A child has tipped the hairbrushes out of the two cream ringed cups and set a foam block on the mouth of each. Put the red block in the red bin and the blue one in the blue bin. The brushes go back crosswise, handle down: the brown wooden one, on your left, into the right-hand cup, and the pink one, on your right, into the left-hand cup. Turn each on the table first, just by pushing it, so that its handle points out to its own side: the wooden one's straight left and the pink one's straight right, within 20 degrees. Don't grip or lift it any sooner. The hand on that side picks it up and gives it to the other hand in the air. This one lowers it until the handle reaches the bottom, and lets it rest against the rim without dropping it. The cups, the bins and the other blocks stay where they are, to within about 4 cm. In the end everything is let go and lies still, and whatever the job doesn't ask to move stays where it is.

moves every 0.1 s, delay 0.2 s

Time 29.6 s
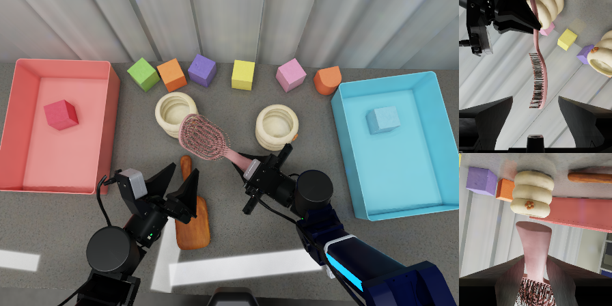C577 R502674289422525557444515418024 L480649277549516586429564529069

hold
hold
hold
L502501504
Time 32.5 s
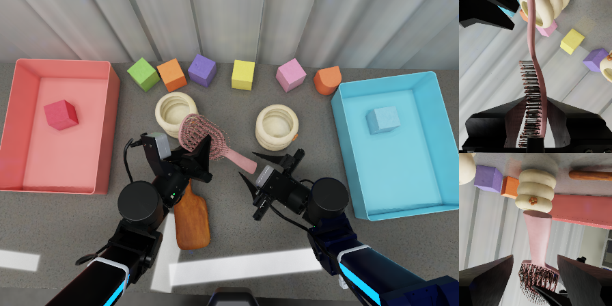C577 R510671284423524559443515419060 L488654294550516585430566529027

R530492485492508510500 L482489517503497510490
R531491487490510513500 L477487521504496512490
R531490489489512514500 L476488522504496513490
R531490489488512515500 L475488522503496513490
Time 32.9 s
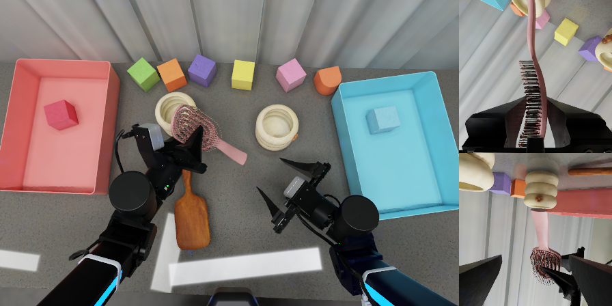C577 R522667278427521565434502425076 L482651300545518587423557528027

R531490490488512515500 L475487522503495514490
R532491489488512515500 L475487522504495514490
R531491489488513516500 L475488522504496514490
R531491489488513516500 L475491523503496514490
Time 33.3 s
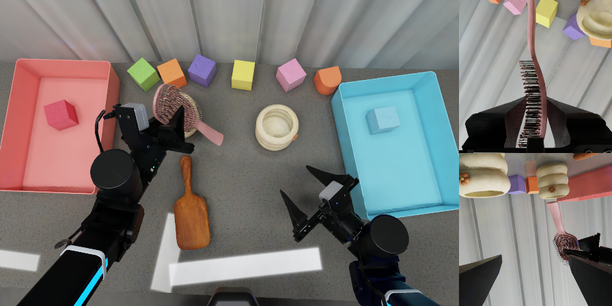C577 R535664275435518574424480438076 L473646309537521591413543525027

R531492489488513515500 L474496524503495514490
R530493489488512515500 L477500521502496512490
R526496490489510513500 L480501518502497510490
R519498492491507510500 L485501513501498508490
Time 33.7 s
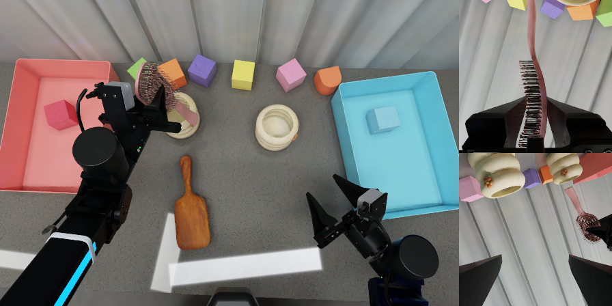C577 R548660271445516582421459456076 L464644318528522593406527522027

R515499492492506509500 L490501509501498506490
R513500493493505508500 L494500506501499503490
R511500494494504506500 L496500505501499502490
R509500495495503505500 L496500504
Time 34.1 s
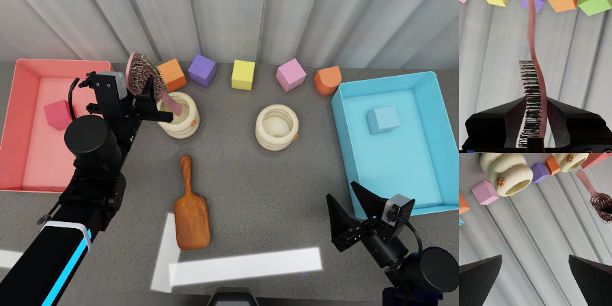C577 R555659269451518586423446467076 L460644321524522594404520520027

R507501495495503504500 L497499504501500502490
R505502495496502503500 L497499503
R505501496497502503500 L498499502
R505501496497503504500
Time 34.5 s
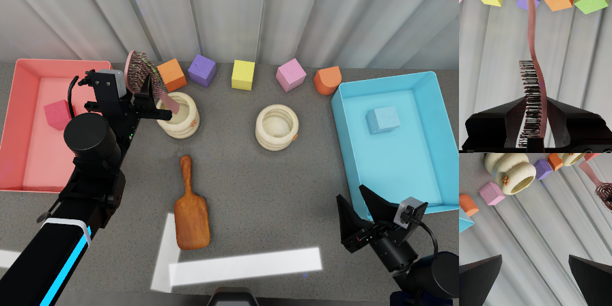C577 R558658268454519587424441473076 L459644322523522595404517520027

R506500496496503504500
R504501496497502502500
R502502497
R500502498
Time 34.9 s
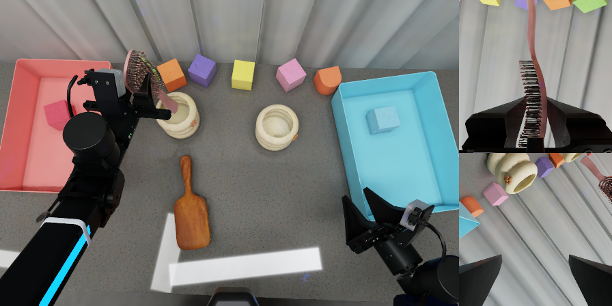C577 R560658267456520588426437477076 L459644322523522595403517520027

R500501498
R499501498
R499501499
R499502499
hold
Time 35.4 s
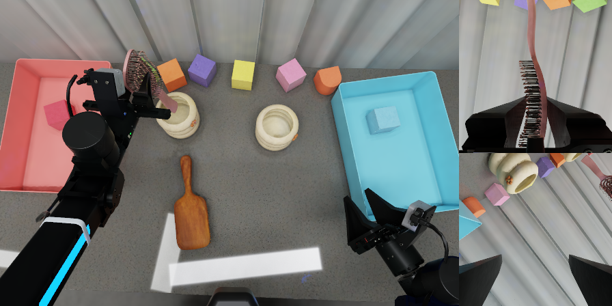C577 R561658267456520588426437477076 L459644323523522595403517520027

hold
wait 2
L500504500500500499490
L500509500
L498521500499500497490
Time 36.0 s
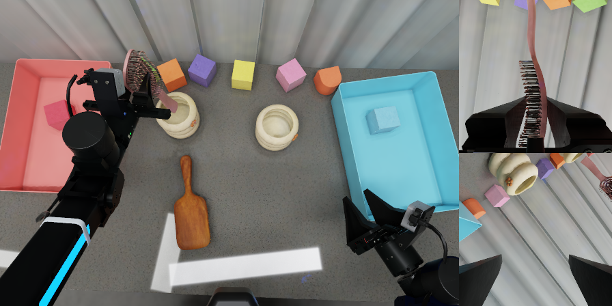C577 R560658267456520587426437477076 L459645323523522595403517520027

L497529500499500495490
L496534500499500494490
L496534500499500493490
L496532501499500491490
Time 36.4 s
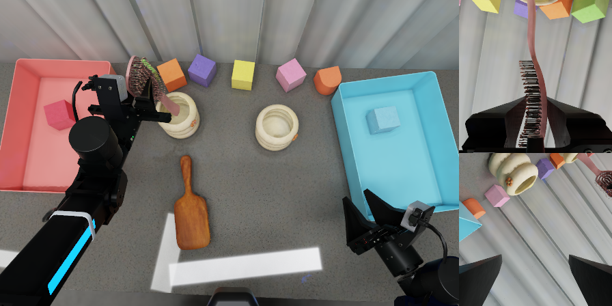C577 R560658267456520587426437477076 L458655323524522595404521519027

L496531501499500490490
L496529500499500489490
L496527500499500489490
L496523500498500489490
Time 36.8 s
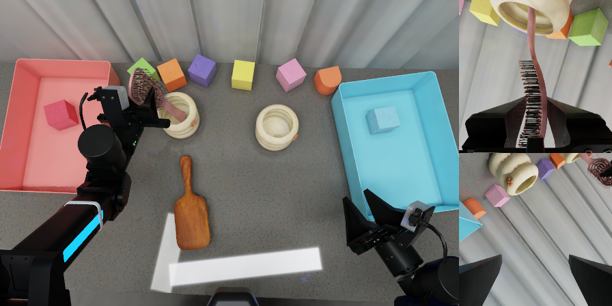C577 R560658267456520587426437477076 L456667323526521594407532519027

L496519500498500489490
L497513500499500492490
L498511500500500494490
L500508500500500496490
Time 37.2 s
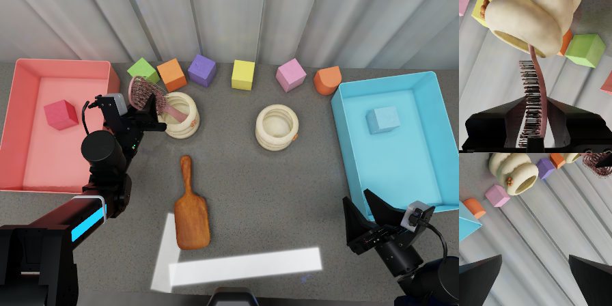C577 R560658267456520587426437477076 L454675323529520594412543518027

L500505500
L501502499
hold
L500502499499500499540
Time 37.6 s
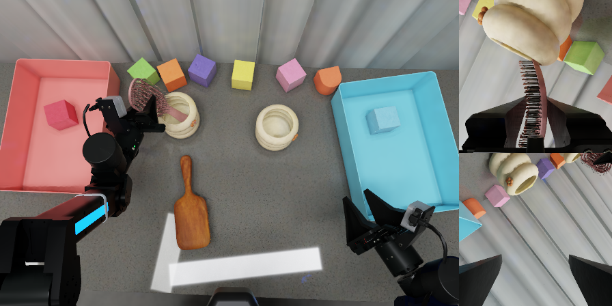C577 R560658267456520587426437477076 L454676324529518594413546518027

L500502499499500500540
L500502499499500500538
L500503499499500500518
L495496491
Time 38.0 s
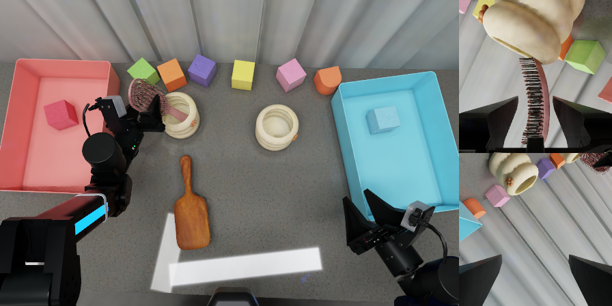C577 R560658267456520587426437477076 L454676324529518594413546519066

L490489483
L483476474
L480468469
L482471471
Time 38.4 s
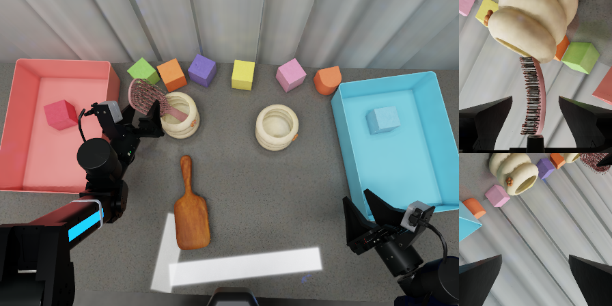C577 R560658267456520587426437477076 L450673318529520594413547517070

L486477477
L493489487
L498496495
hold
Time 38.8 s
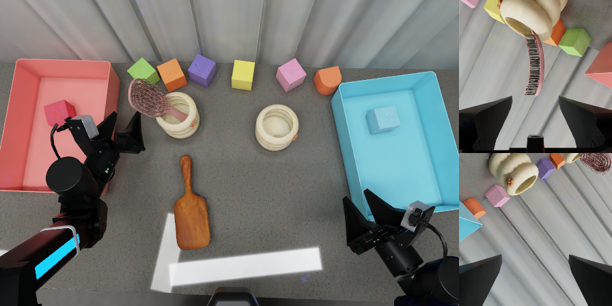C577 R560658267456520587426437477076 L444664309529518594413546518070

hold
hold
hold
hold
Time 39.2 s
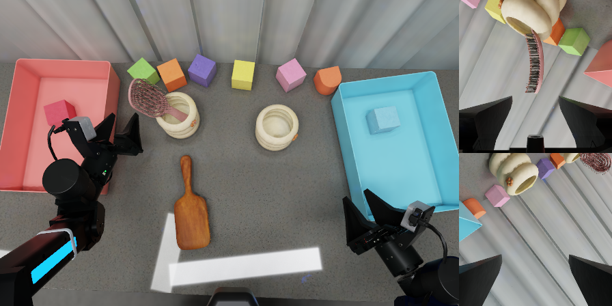C577 R560658267456520587426437477076 L444664309529518594413546518070

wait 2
L502501499500502501500
L504503498501504503500
L508506495502509507500
L510509493504513509500
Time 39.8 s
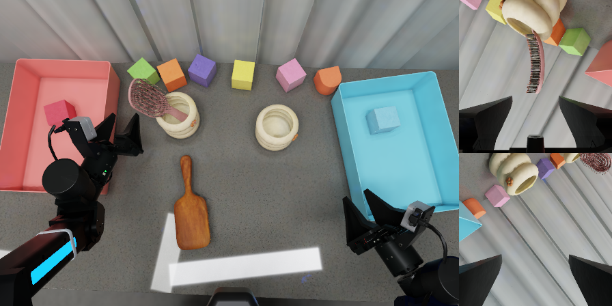C577 R560658267456520587426437477076 L445664308531519593413545520070

L511513491504516511500
L512513491505517512500
L513512491505518513500
L514513491505518513500
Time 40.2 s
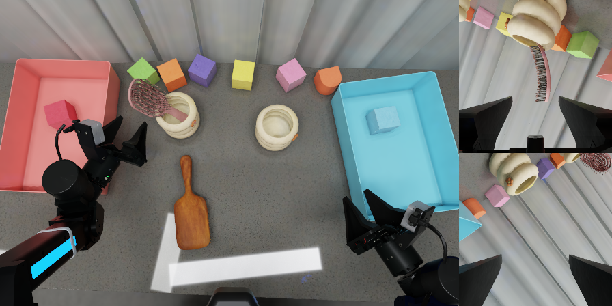C577 R560658267456520587426437477076 L450668305546519587413533538070

L513514490505518513500
L513515490504518513500
L513515490504518513500
L513516489504518513500
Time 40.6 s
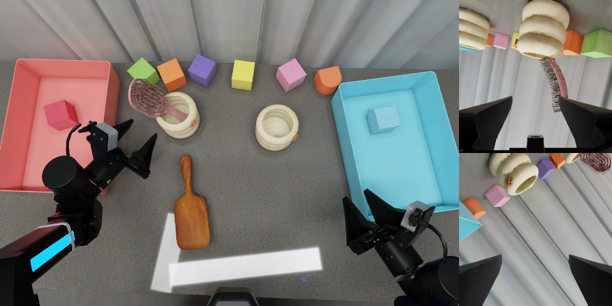C577 R560658267456520587426437477076 L455672301561522576421516559070

L513517488504518513500
L513516488504518512500
L514516488504518512500
L515517488504518512500
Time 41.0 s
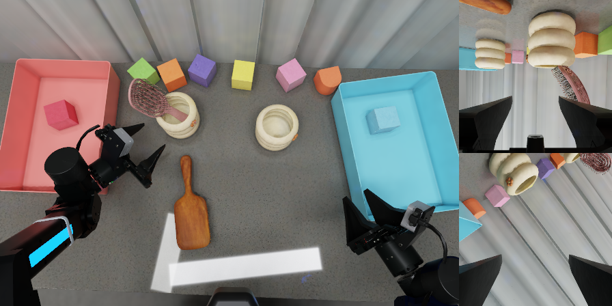C577 R560658267456520587426437477076 L459677298572529563434499575070

L515517488503519513500
L514517487503519513500
L514516486503519512500
L514517485503519512500
